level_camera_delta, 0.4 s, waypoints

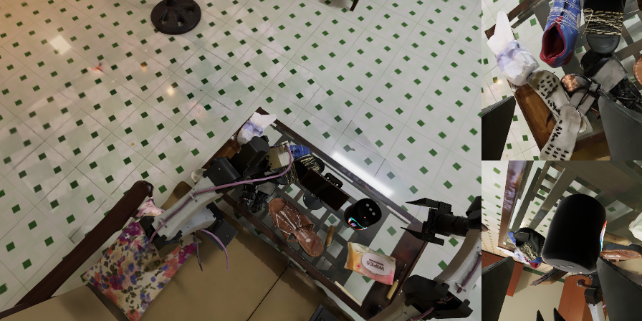R 584 905 138, -25 92 30, -25 24 -94, 86. L 72 819 313, 57 68 47, 35 32 -88, 86. Camera 1164, 0 93 36, 100 0 0

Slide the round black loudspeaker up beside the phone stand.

done
